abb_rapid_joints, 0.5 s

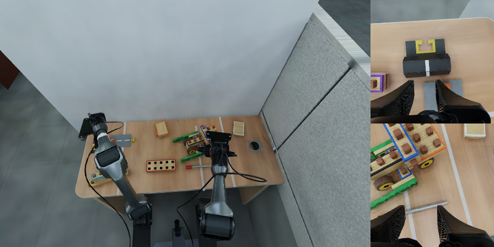R joints -11 61 -48 -2 59 3, 230 -199 168, 39 -8 -92, -20 -98 0, 42. L joints 24 114 -91 14 62 -68, 368 399 93, 8 28 -96, 100 -3 7, 29. Camera -173 -37 1026, 56 -3 -83, -4 -100 0
T_ROB_R: MoveAbsJ [-11.1,61.2,-48.1,-1.8,59.2,2.6], vmax, fine, tool0;
T_ROB_R: g_MoveTo 41.9;
T_ROB_L: MoveAbsJ [24.1,113.8,-91.3,14.3,61.9,-67.6], vmax, fine, tool0;
T_ROB_L: g_MoveTo 29.0;

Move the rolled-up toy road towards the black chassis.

T_ROB_R: MoveAbsJ [-11.2,61.2,-48.1,-1.9,59.1,2.6], vmax, fine, tool0;
T_ROB_R: g_MoveTo 42.4;
T_ROB_L: MoveAbsJ [25.2,120.4,-97.4,15.0,66.8,-69.4], vmax, fine, tool0;
T_ROB_L: g_MoveTo 29.9;
